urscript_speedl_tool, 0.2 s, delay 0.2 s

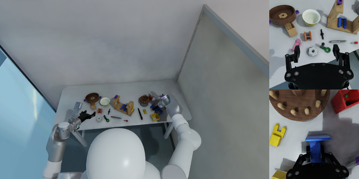R 196 1124 683, -26 92 29, 74 -1 67, 22. L -329 942 528, 30 55 78, 95 -15 -26, 71. Camera 1142, 1 78 63, 100 -1 0

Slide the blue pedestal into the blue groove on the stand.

speedl(in_tool([0.040, -0.002, -0.080, 0.00, 0.00, 0.00]), a=5) # right
rq_move(255) # right
speedl(in_tool([0.000, 0.000, 0.000, 0.00, 0.00, 0.00]), a=5) # left
rq_move(0) # left
